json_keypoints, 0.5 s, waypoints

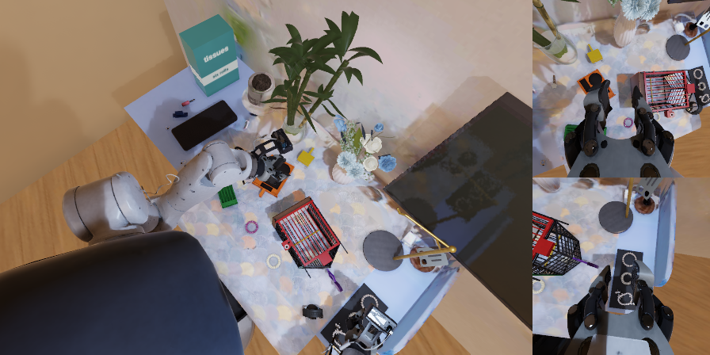R 458 -221 179, 71 31 -63, 44 -90 6, 35. L 411 259 257, 71 -8 -70, 3 -99 14, 35. Camera 230 -11 1020, 15 33 -93, 91 -41 0
{"right": {"points": [372.4, -257.8, 255.4, 445.3, -196.4, 177.4, 469.8, -246.0, 180.9]}, "left": {"points": [326.0, 268.4, 341.1, 412.0, 231.4, 261.1, 410.3, 286.1, 253.1]}}

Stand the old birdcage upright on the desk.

{"right": {"points": [397.4, -259.6, 241.6, 433.7, -184.7, 151.0, 475.7, -218.2, 156.2]}, "left": {"points": [276.4, 265.1, 226.9, 356.7, 263.0, 133.8, 335.5, 312.1, 129.9]}}
